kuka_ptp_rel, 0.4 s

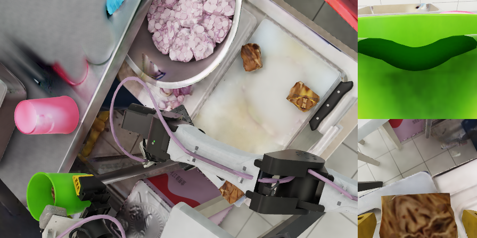R joints 53 157 151 -66 -19 -44, 306 270 41, -9 43 -90, 98 18 -2, 83. L joints 46 51 36 6 14 2, 263 445 277, 84 52 -16, 53 -85 0, 88. Camera 212 -288 960, 14 52 -85, -31 -79 -53

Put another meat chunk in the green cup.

R: PTP_REL {A1 0.04, A2 -0.60, A3 -1.18, A4 0.54, A5 0.01, A6 0.05}
R: GRIP(83.9)
L: GRIP(47.5)
